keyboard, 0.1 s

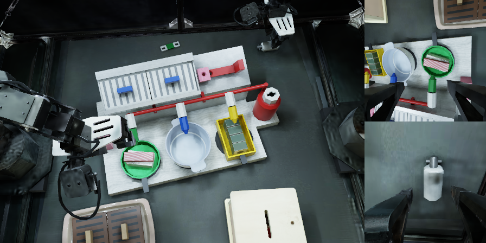R 262 754 630, -3 100 -2, -16 2 99, 48. L -149 603 224, 36 93 6, -93 36 -9, 62. Camera 805, -2 91 42, 100 2 0

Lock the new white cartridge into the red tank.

R> d1 r1 k1 j4 L> x1
